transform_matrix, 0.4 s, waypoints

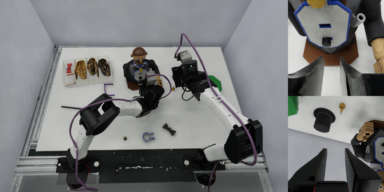R 381 -200 188, 79 10 -60, -25 95 -17, 37. L 412 -14 100, 97 19 -16, 20 -98 -1, 27. Camera -170 17 962, 50 -3 -87, -2 -100 3
right matrix: -0.559 -0.246 0.792 0.381 -0.281 0.955 0.098 -0.200 -0.780 -0.168 -0.602 0.188; gripper: 0.037
left matrix: 0.158 0.196 0.968 0.412 0.026 -0.981 0.194 -0.014 0.987 -0.006 -0.160 0.100; gripper: 0.027

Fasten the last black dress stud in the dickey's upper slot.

right matrix: -0.558 -0.246 0.793 0.381 -0.282 0.954 0.098 -0.200 -0.781 -0.169 -0.602 0.188
left matrix: 0.161 0.206 0.965 0.405 0.029 -0.979 0.204 -0.007 0.987 -0.005 -0.163 0.105; gripper: 0.028
